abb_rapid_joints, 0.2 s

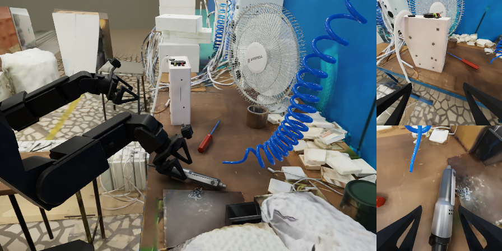R joints -26 -3 37 -69 -8 -70 53, 515 -129 39, 57 -38 -73, -56 -83 0, 74. L joints -2 -4 2 113 6 1 -43, 442 225 155, 92 -1 -38, 0 -100 2, 99. Camera 277 -739 546, 33 81 -48, 93 -37 0
T_ROB_R: MoveAbsJ [-26.4,-3.2,37.4,-69.4,-7.8,-69.7,52.6], vmax, fine, tool0;
T_ROB_R: g_MoveTo 73.6;
T_ROB_L: MoveAbsJ [-1.9,-4.4,1.7,112.7,5.7,1.3,-43.3], vmax, fine, tool0;
T_ROB_L: g_MoveTo 99.1;

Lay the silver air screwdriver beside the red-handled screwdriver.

T_ROB_R: MoveAbsJ [-26.3,-3.4,34.8,-67.1,-10.4,-68.6,49.4], vmax, fine, tool0;
T_ROB_R: g_MoveTo 63.4;
